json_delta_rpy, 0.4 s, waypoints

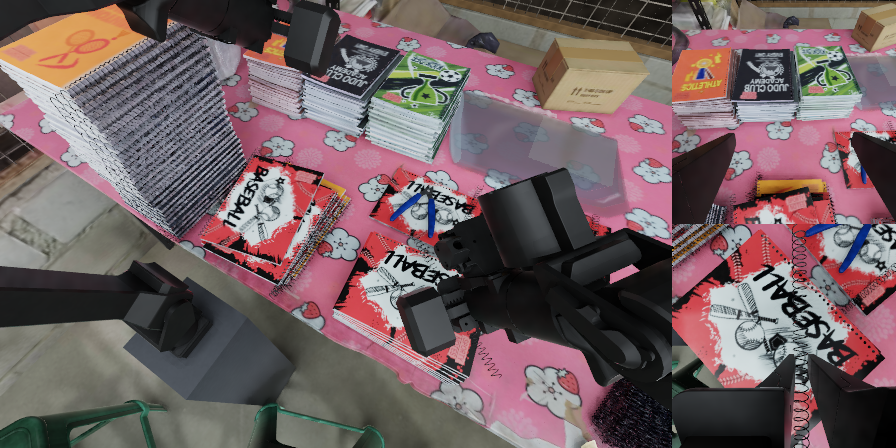R 224 -17 124, 25 32 -91, 79 -62 0, 8. L 354 305 298, 78 -1 -62, 0 -100 1, 86. Camera 34 41 516, 44 28 -85, 52 -85 -1

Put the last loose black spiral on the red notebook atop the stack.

{"right": {"position": {"x": -3.8, "y": 26.8, "z": -38.6}, "rotation": {"roll": 0.3, "pitch": -0.4, "yaw": 3.0}, "grip": 0.00}, "left": {"position": {"x": 0.0, "y": 0.2, "z": 0.1}, "rotation": {"roll": 0.1, "pitch": -0.1, "yaw": 0.0}}}
